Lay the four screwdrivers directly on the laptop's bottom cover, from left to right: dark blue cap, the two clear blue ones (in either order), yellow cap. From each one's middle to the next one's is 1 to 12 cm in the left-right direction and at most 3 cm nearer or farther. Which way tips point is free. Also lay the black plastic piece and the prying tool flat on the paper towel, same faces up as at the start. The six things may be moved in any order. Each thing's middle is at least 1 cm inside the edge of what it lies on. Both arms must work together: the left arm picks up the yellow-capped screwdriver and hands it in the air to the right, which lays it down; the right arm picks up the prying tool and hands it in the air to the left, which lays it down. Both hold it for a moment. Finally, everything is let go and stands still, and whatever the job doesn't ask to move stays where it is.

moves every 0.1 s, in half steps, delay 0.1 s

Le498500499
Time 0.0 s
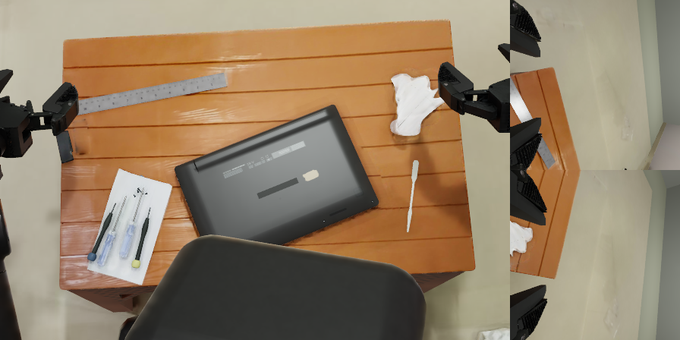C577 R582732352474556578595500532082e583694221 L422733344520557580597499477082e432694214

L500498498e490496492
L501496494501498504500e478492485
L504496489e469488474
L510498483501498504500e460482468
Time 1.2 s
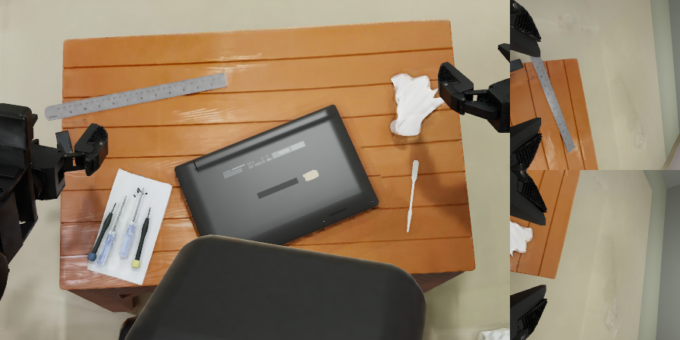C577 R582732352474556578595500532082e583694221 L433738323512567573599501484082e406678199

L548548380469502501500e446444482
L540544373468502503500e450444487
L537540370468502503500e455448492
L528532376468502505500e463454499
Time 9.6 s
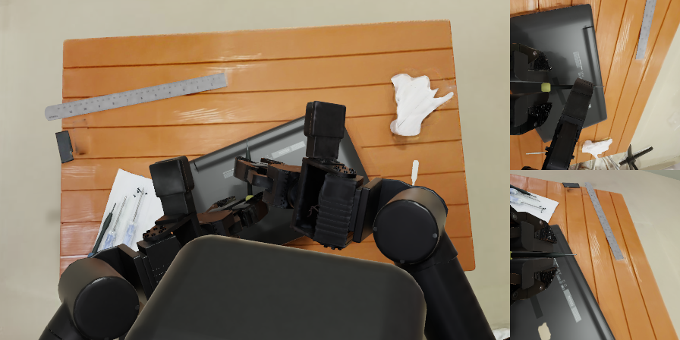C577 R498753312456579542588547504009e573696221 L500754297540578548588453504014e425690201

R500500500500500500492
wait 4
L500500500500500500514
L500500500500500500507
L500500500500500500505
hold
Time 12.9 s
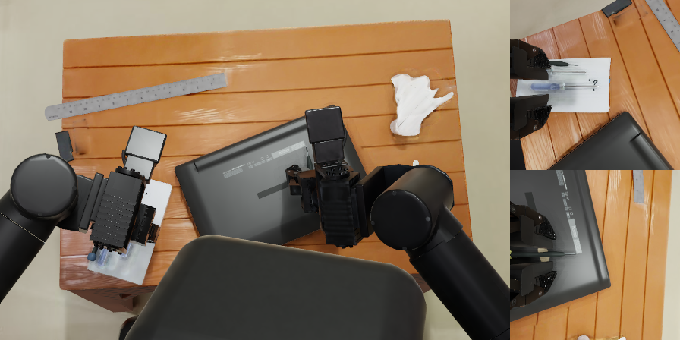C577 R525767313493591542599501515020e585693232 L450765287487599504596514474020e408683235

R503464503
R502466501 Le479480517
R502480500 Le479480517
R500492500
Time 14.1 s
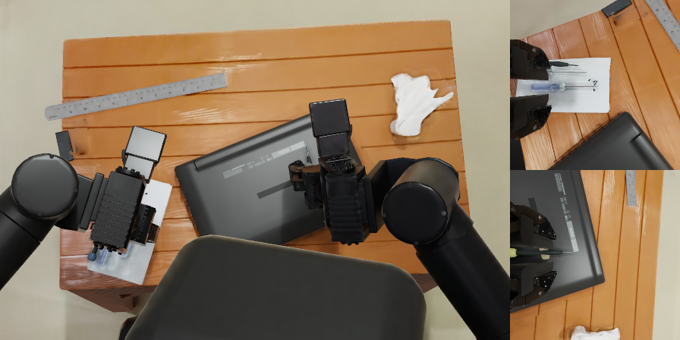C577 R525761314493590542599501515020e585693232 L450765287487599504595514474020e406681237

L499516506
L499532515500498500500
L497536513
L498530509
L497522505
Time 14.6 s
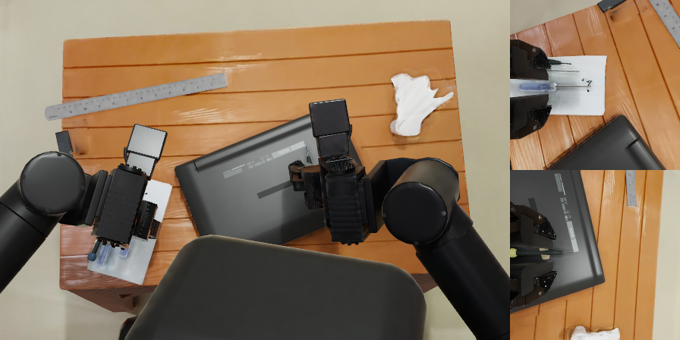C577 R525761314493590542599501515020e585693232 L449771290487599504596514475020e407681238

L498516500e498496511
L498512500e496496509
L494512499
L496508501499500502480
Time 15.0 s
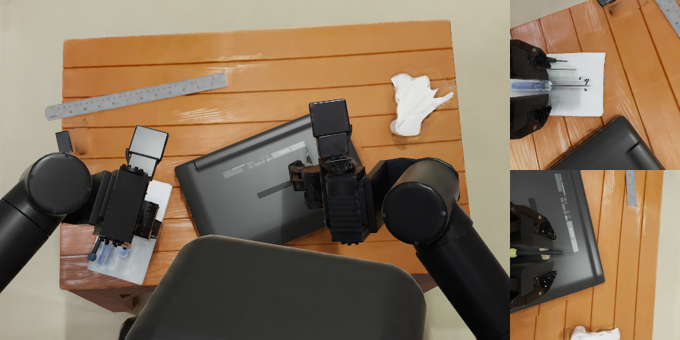C577 R525761314493590542599501515020e585693232 L449774290487599504596513474020e408681240

L498504500499500502480
L500500500500500500486
L500500498500500500487
L500500498500500500487
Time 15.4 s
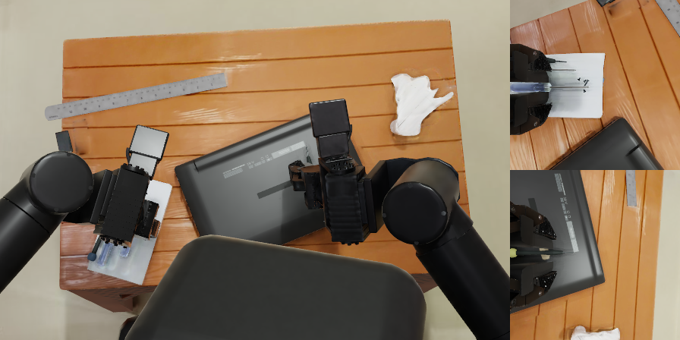C577 R525761314493590542599501515020e585693232 L449774290487599504596514474014e408681240

L500502498500498500487
L500490500
L500478500
L500464500
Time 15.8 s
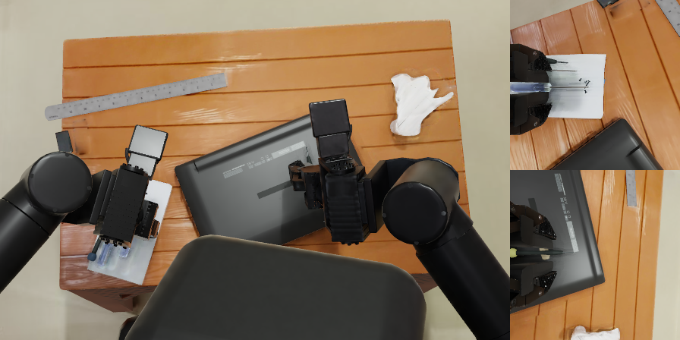C577 R525761314493590542599501515020e585693232 L449772290486599503596514475014e407681240

L498456500
L500472500
L500490502
hold
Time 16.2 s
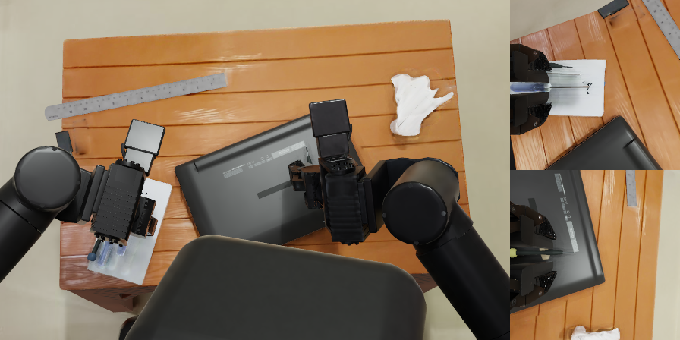C577 R525761314493590542599501515020e585693231 L449767290487599504596514475014e406680239

hold
R520492487502500500540 L514484505501498496490
R540484476502500500540 L529468508501494494490
R578482455504498499540 L566464517501486487490
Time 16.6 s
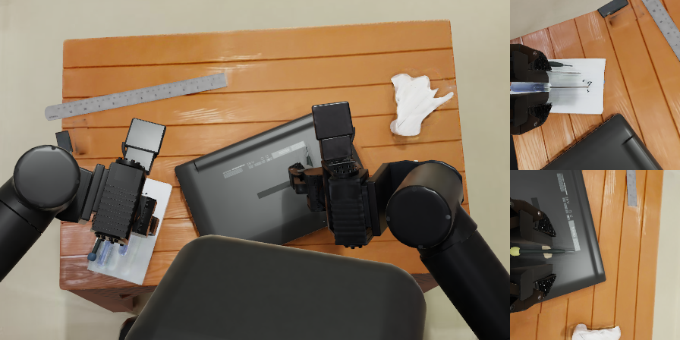C577 R528760312493590542599501515037e589692229 L451765290488599503596513476014e406680240

R602480443506498501525 L597468526502482481490e521506526
R619484431506498501514 L620480531501480477490e533510533
R618484427506498501506 L623490535501482479490
R616484427506498499500 L631498531501482479490
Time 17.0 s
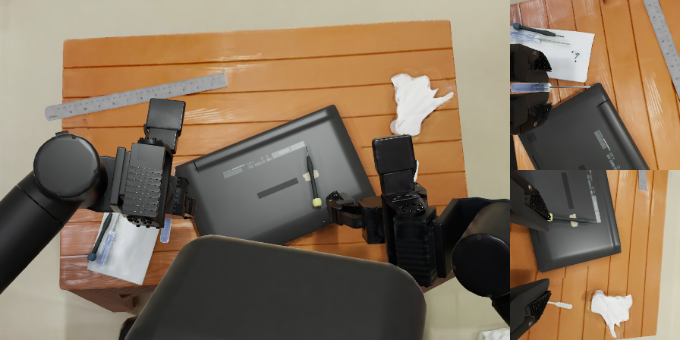C577 R548756301491588546599501517069e607681216 L470760295500600503599500489014e411682244

R609486429504498499500e580386420 L629500531501480479490
R582490448504498499500e550410441 L629500531501480479490e563520524
R561494461 L629500531501480479490e561514525
R528496481 L614508531502482481490
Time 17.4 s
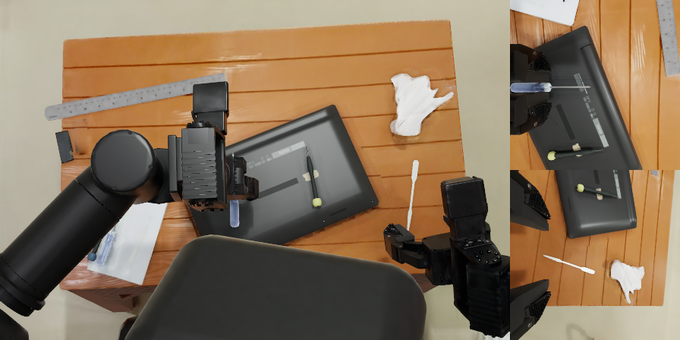C577 R567754288490587549598501519070e622662202 L499760303516599506598484506014e426688248

R511498493 L604518525500482482490
L563528516499488488490
L534532504499494494490
L506532501
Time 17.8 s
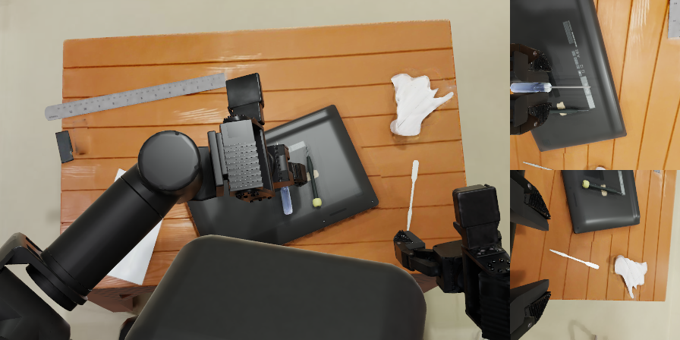C577 R569754287491587549598500518070e623658201 L513763306525597508596474514014e434689250

L504524499e496494511
L500512500e490494511
L496504501
hold
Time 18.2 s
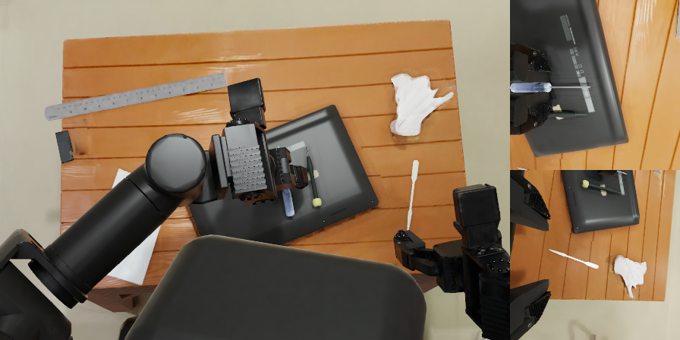C577 R569753287491587549598500518070e623658201 L514767306525597507596474515014e435689251

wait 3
L500500500500500500514
L500500502500500500510
L500500500500500500508
hold
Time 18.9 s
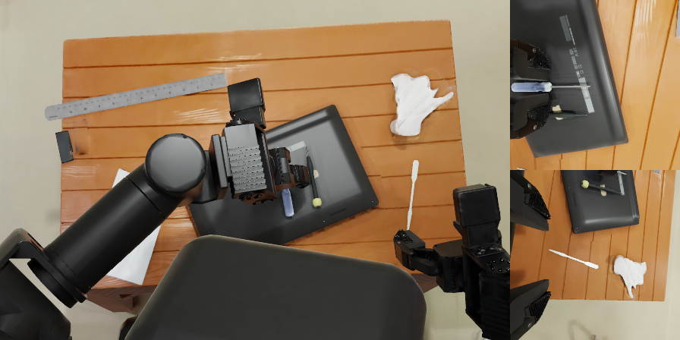C577 R569753287491587549598500518070e623658201 L514767306525597507596474514022e434689251

hold
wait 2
L493478497500502502500
L486454495
L442458483507510511500
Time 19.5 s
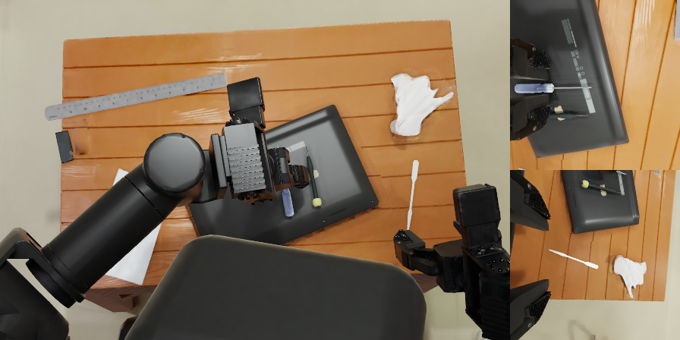C577 R569753287491587549598500519070e623658201 L513765306524597507596476514022e432688251

L397474471511520520500
L365492460512524524500
L365496458512524524500
L362502455510524526500
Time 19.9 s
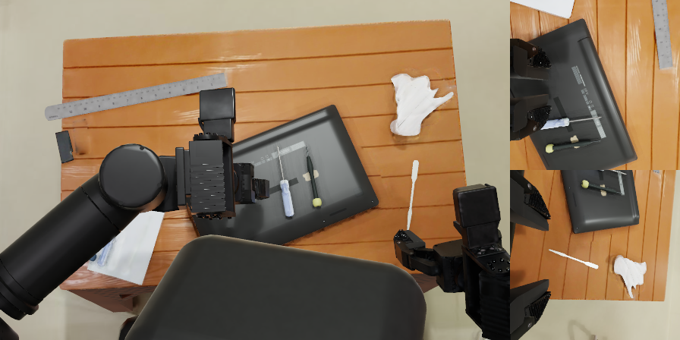C577 R569753287491587549598500519070e623658201 L492760300512599512599488499022e419685246

L364502454510524526500
L362500455510524526500
L362500455510524526500
L371508457510524524500
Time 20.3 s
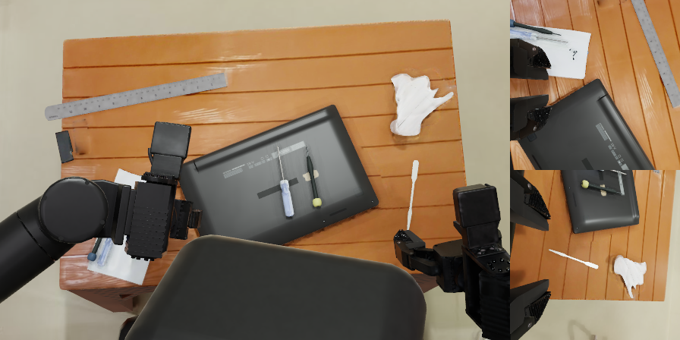C577 R569753287491587549598500519070e623658201 L461760291495598520598509481022e400675238

L377516457510522524500
L416526466507516519500
L451534477503512514500
L483524488501506506500
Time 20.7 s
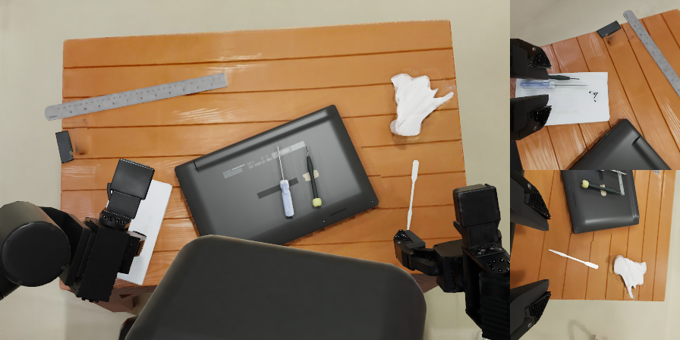C577 R569753287491587549598500519070e623658201 L444764286485595527592523470022e391667232

L490510494
hold
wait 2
L505512528500502500492
L511522555500502500492
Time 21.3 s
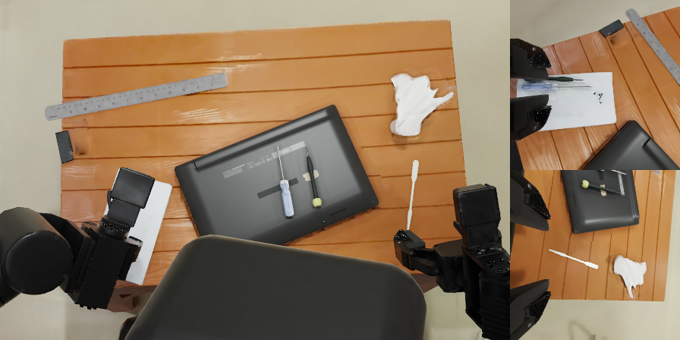C577 R569753287491587549598500519070e623658201 L442766285484595527592524469021e391668232

L514522569502502500493
L510512543
L501514520
L498522509
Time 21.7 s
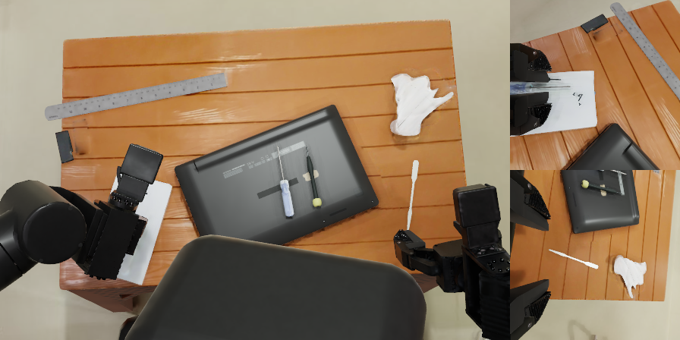C577 R569753287491587549598500519070e623658201 L444770295485595528592524468014e396672237

L496520507
L499514504
L497510505
L499508502
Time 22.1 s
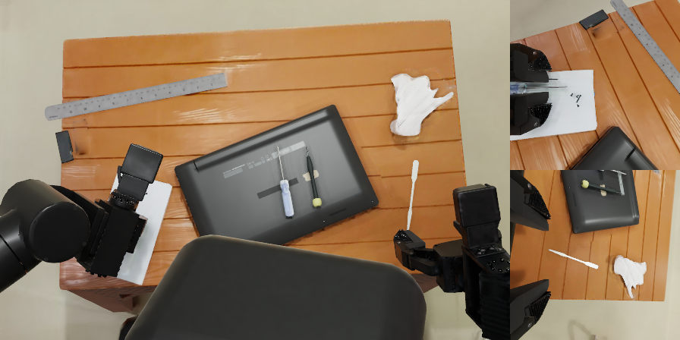C577 R569753287491587549598500519070e623658201 L444774295485595528592524468014e397673237

L499504502500500500486
L500502502500500500486
L500500502500500500490
hold
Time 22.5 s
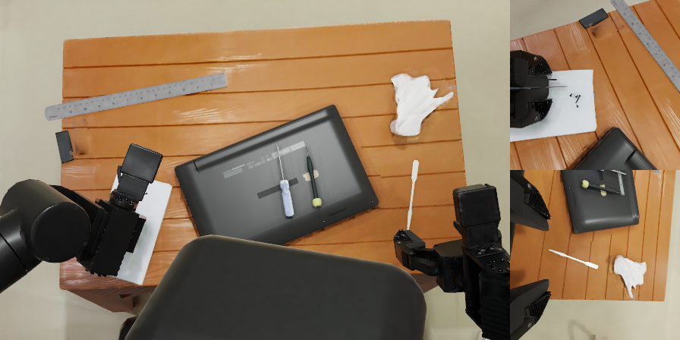C577 R569753287491587549598500519070e623658201 L443774295484595528592524468002e397673237

hold
hold
L500490500
L500478500
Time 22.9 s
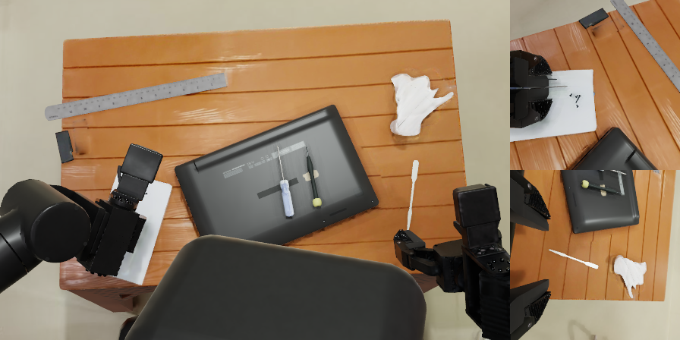C577 R569753287491587549598500519070e623658201 L444774295484595527592524468002e397673237

L501462504
L499452506
L499468506
L499488506
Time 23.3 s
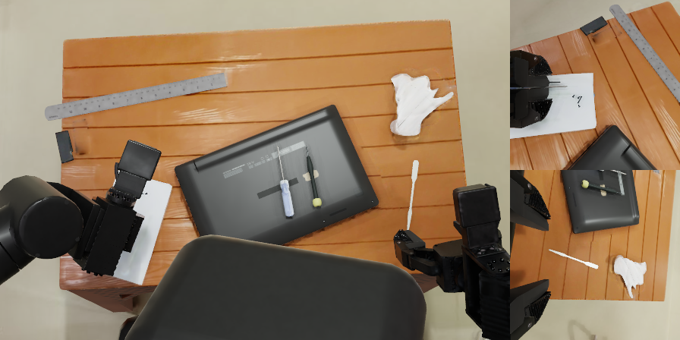C577 R569753287491587549598500519070e623658201 L444767295485595527592524468002e395671237

hold
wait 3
L516480507501494498498
L534464513501488494498
L578462527501482487498
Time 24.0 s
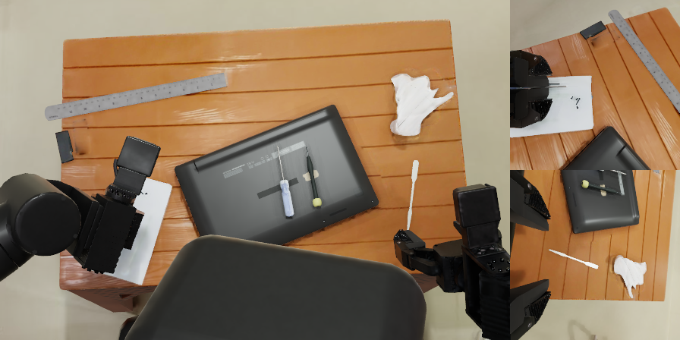C577 R569753287491587549598500519070e623658201 L445765296484595527593524470002e396672238

L606468539501476485498
L629484543502472483498
L632496545502470483498
L637500542500472484498
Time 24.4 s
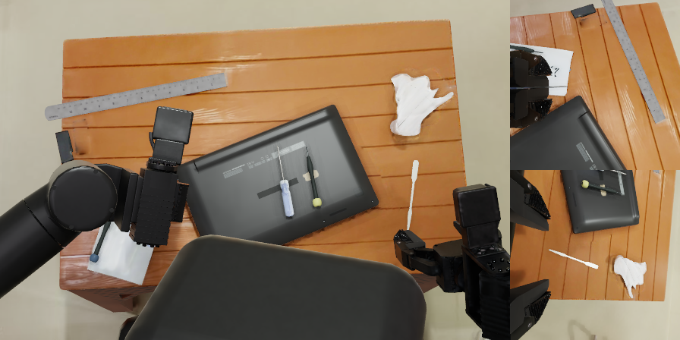C577 R569753287491587549598500519070e623658201 L466760303489596526598515488002e408680243

L636500544500472484498
L629506541501472485498
L620512539499474486498
L582524524500482490498
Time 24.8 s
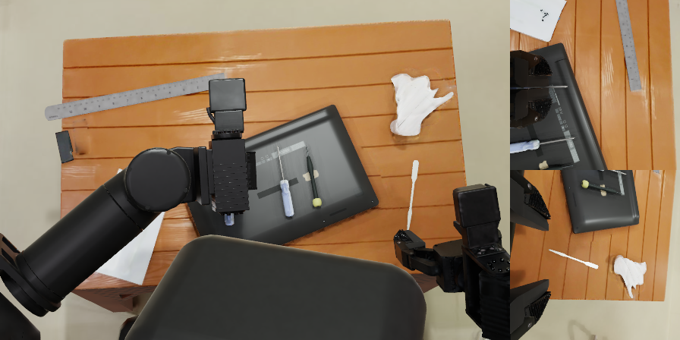C577 R569753287491587549598500519070e623658201 L495761313495597524599503510002e429688249

L544532514501488494498
L513534501
L505528495e498496511
L501516496e492494510
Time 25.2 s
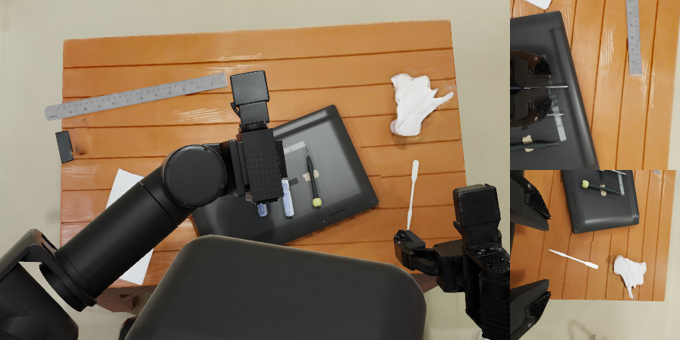C577 R569753287491587549598500519070e623658201 L501765315497597524599500515002e437690250

L496506501
hold
hold
hold
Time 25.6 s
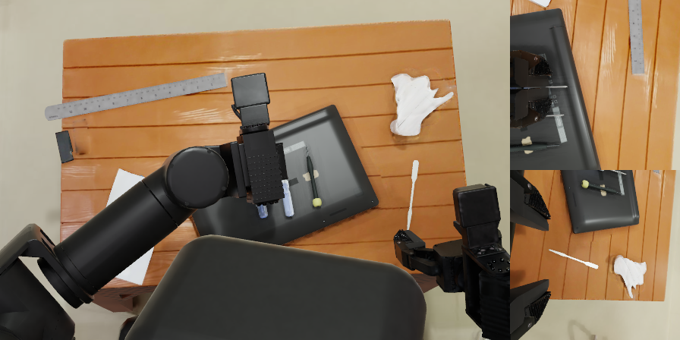C577 R569753287491587549598500519070e623658201 L501766315496597524599500515002e436689252

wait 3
L500500500500500500514
L500500500500500500514
L500500500500500500512
L500500500500500500506
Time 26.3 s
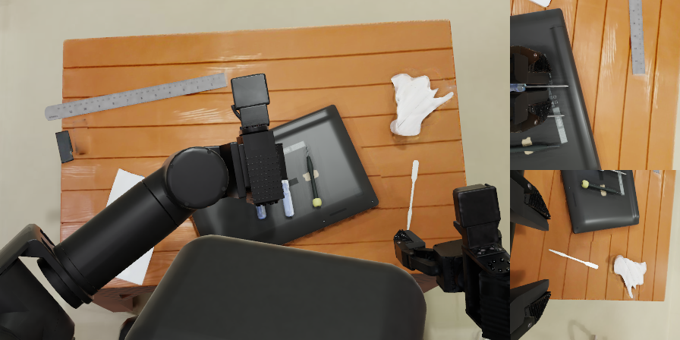C577 R569753287491587549598500519070e623658201 L501767315496597524599500515012e436689252

hold
hold
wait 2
L497480497
L493462496500502500500
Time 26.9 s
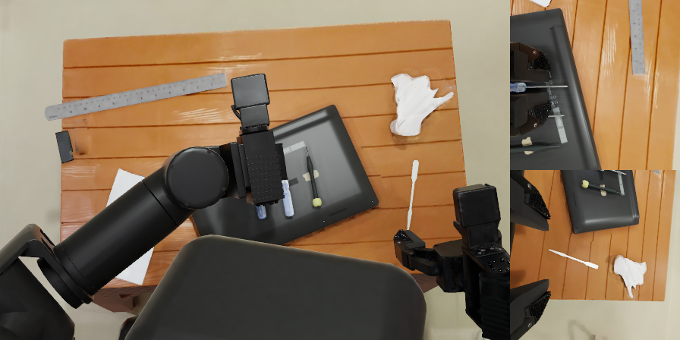C577 R569753287491587549598500519070e623658201 L501766314496597524599500515015e433688251

L458462479504510499500
L421472461508518498500
L390490444508522500500
L389496440508524500500
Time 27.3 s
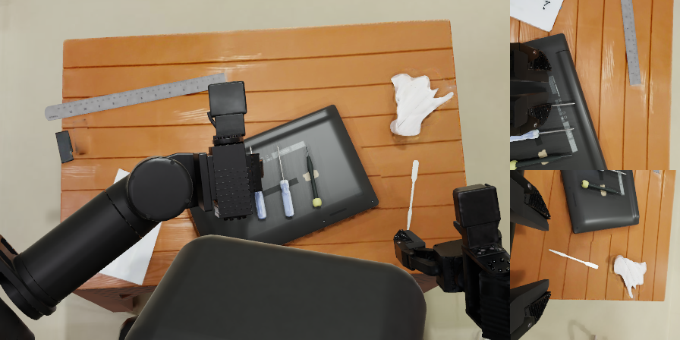C577 R569753287491587549598500519070e623658201 L490760310499596528600499506015e422686246

L385500439508522500500
L385500439508522500500
L384500437509522502500
L384500437507524503500
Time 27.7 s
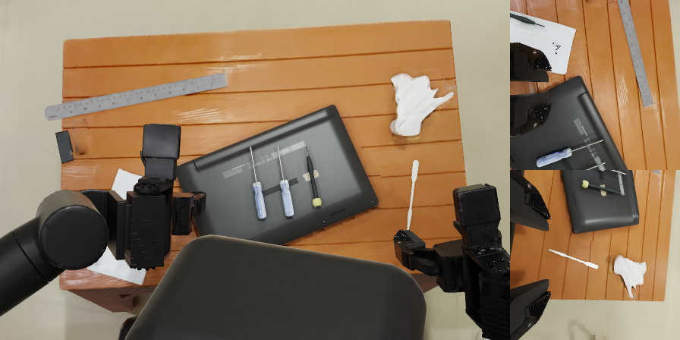C577 R569753287491587549598500519070e623658201 L465759297506594534599498488015e396671233

L384502437506524501500
L382502437509522502500
L393512439507522503500
L405522438504522501500
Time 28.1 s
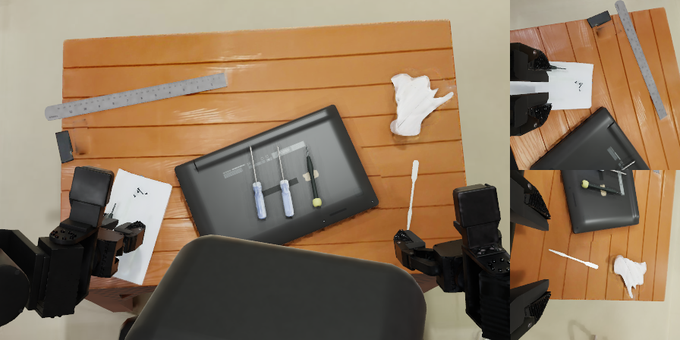C577 R569753287491587549598500519070e623658201 L446760288512592538596499474015e382653225

L434530456504514501500
L456536469501510504500
L488522484
L497508495
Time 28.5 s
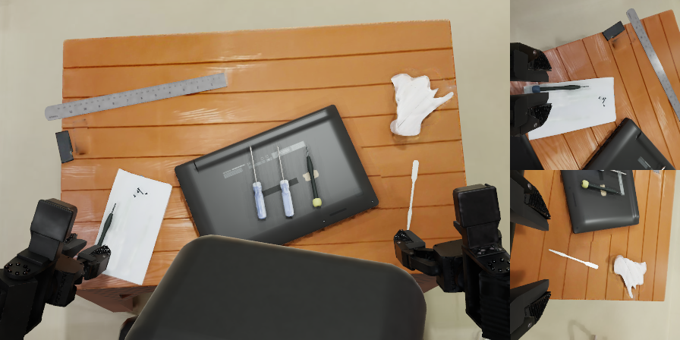C577 R569753287491587549598500519070e623658201 L433765281515591539593501464015e378643221

L503502497
L503502497
L501502498
hold
hold
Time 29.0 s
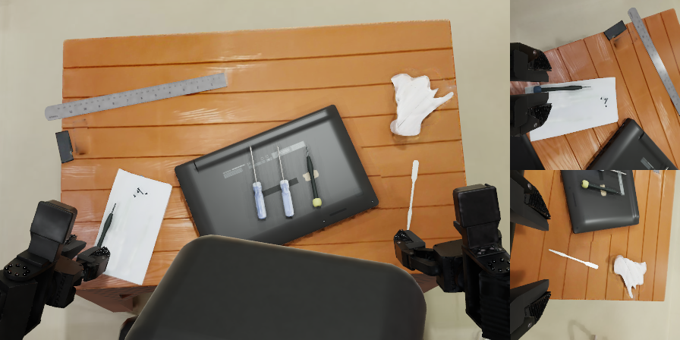C577 R569753287491587549598500519070e623658201 L434765280515591539593500464015e378644221

hold
L508516506500494500500
L514532515500488500500
L514536515501492498500
L508532515
L500526508
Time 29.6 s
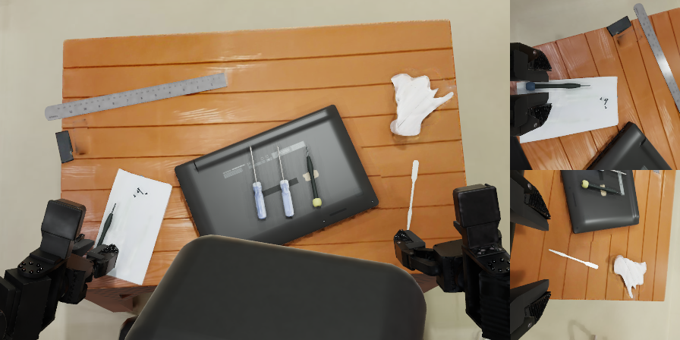C577 R569753287491587549598500519070e623658201 L436771282514591540595500468015e380650221

L501518504
L499508502500500500484
L501502504500500500484
L501500504500500500489
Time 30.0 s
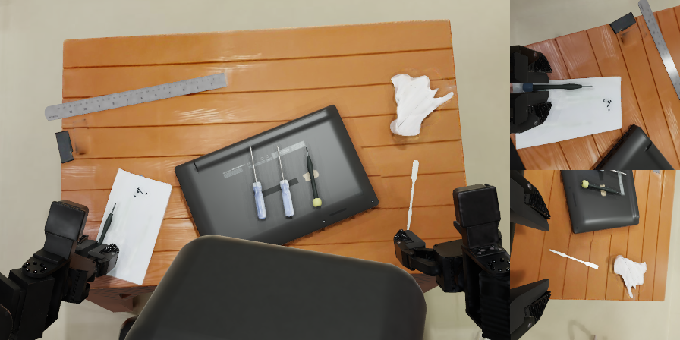C577 R569753287491587549598500519070e623658201 L436775282514591540595500468008e381653221

L501500504500500500493
L499498504500500500493
L499498502500500500493
L499488502
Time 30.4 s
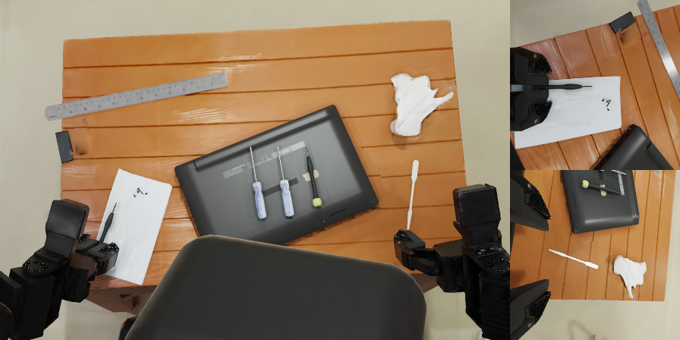C577 R569753287491587549598500519070e623658201 L436774283514591540595500468008e381653221

L499478502
L501462504
L501452504
L501468504
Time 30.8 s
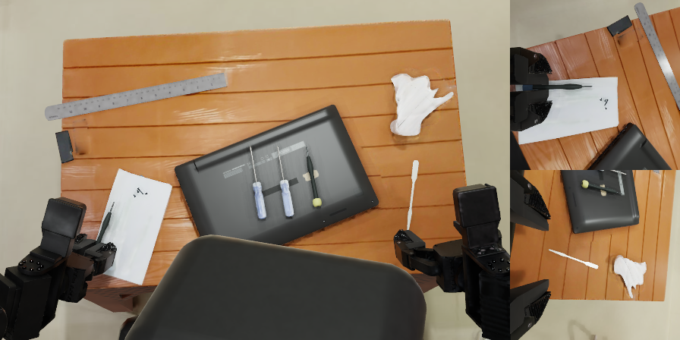C577 R569753287491587549598500519070e623658201 L436769282514591540595500468008e380650221

L501488504
L500498502
L502496501
L502496501
L500498502
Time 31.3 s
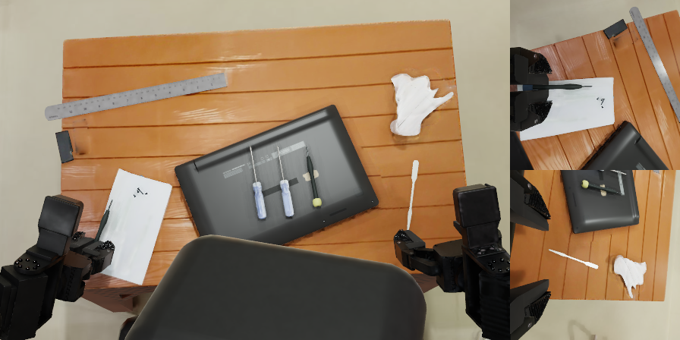C577 R569753287491587549598500519070e623658201 L436767283514591540595500468008e379648222

hold
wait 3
L516482507500494500493
L531466511502488500493
L576460525503482497493
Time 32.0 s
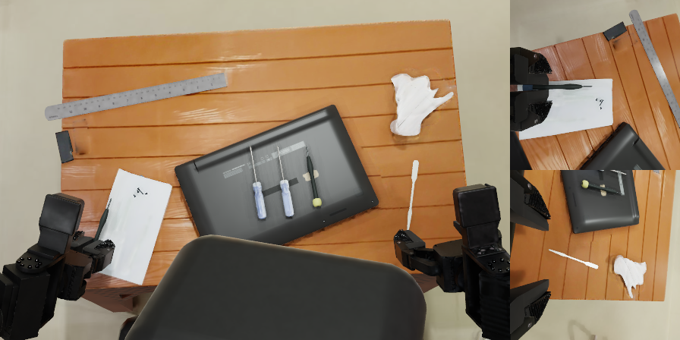C577 R569753287491587549598500519070e623658201 L437765283512591540596501471008e380649222

L606468530501476498493
L637478540503474495493
L642490543503474497493
L645498542503472495493
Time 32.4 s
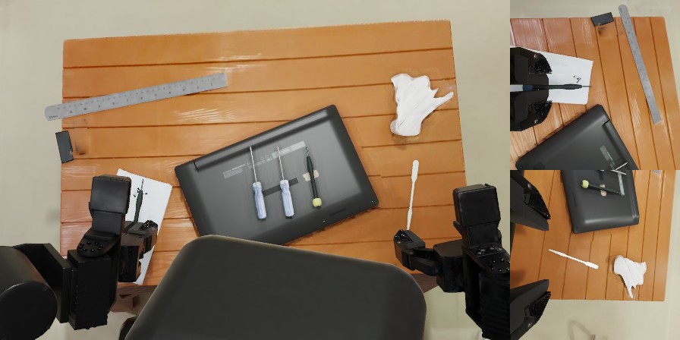C577 R569753287491587549598500519070e623658201 L460760291502590544600502491008e392667224

L643500538501472496493e630620512
L632508537501474496493e636602511
L623516535501474498493
L579530520502482500493
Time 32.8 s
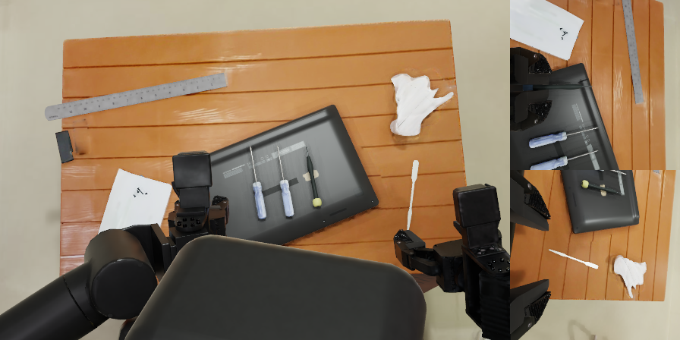C577 R569753287491587549598500519070e623658201 L483761298496589545600501508008e412686227

L551536508501490498493
L513536501
L509526496
L501514494
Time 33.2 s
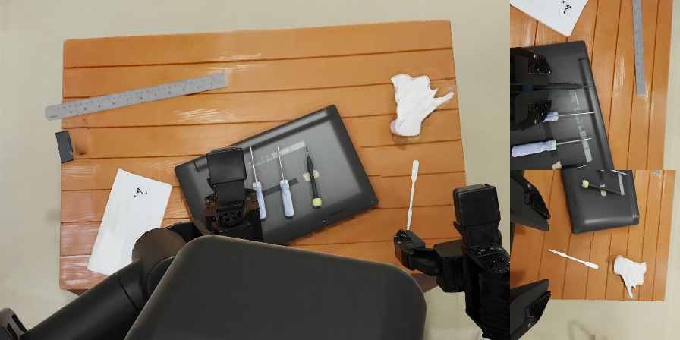C577 R569753287491587549598500519070e623658201 L491767301493589546599500515008e424692228

L503506493
L505502495
L503502495
L503502495
L503502495
L503502497
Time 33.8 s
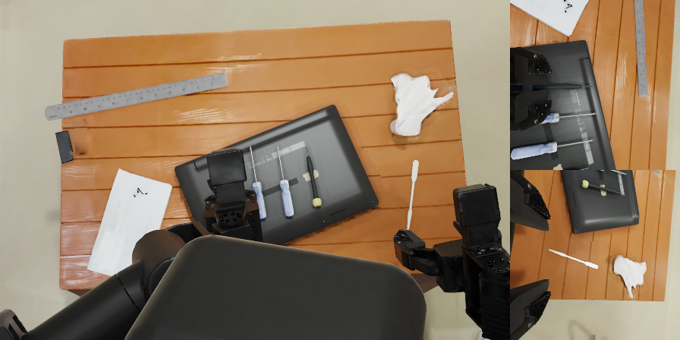C577 R569753287491587549598500519070e623658201 L491767301493589545599500515008e424692228

hold
hold
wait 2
L500500500500500500514
L500500500500500500513
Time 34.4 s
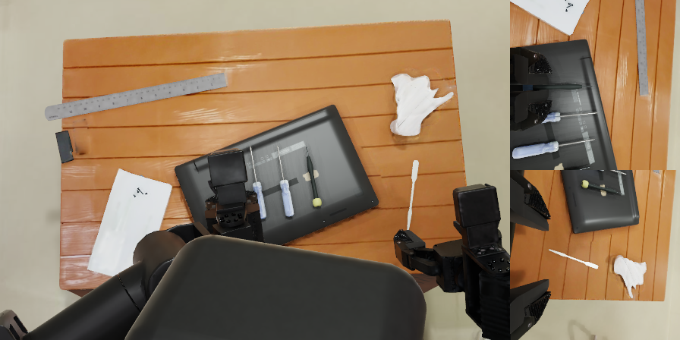C577 R569753287491587549598500519070e623658201 L491768300493589545599500515008e424692228

L500500500500500500511
L500500500500500500505
hold
hold
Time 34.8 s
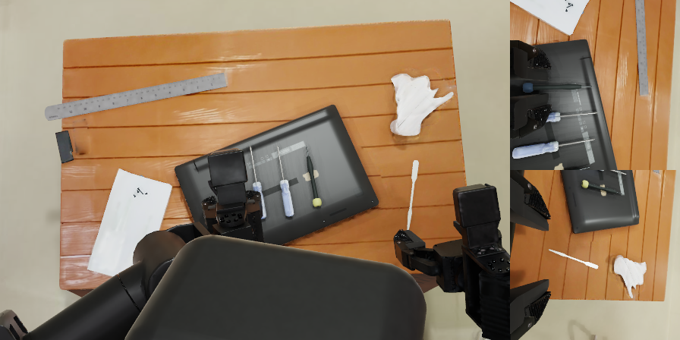C577 R569753287491587549598500519070e623658201 L491768300493589545599500515019e424692228

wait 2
L492478502
L486454503498500499500
L437454521496496499514
L391466536493494497514
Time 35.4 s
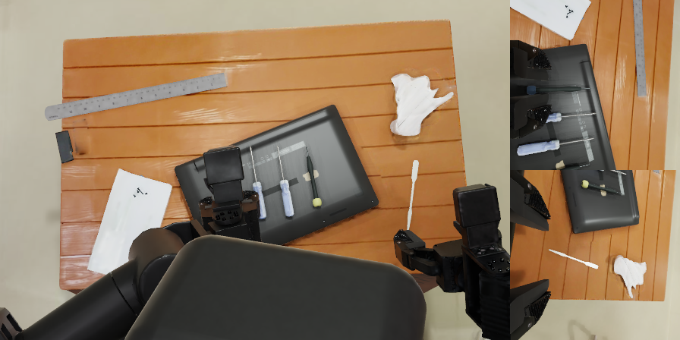C577 R569753287491587549598500519070e623658201 L488762300494590542599499515022e419689228

L357482548492492500511
L355488549492494500505e425454505
L355492549492494500500e433452504
L352496545492492500500
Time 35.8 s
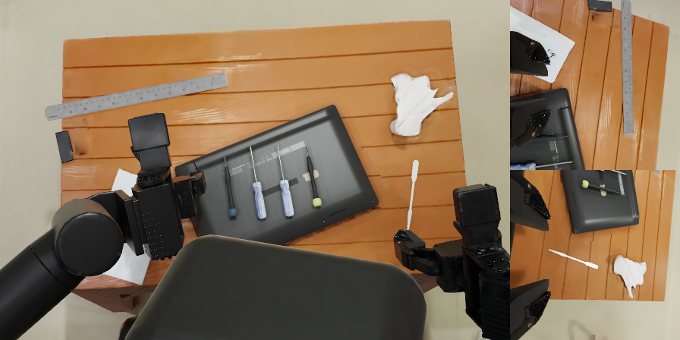C577 R569753287491587549598500519070e623658201 L464760307494593537598499518033e406682230

L350496546492492500500
L351494548492492500500
L359504546492492500500
L370516541492494500500
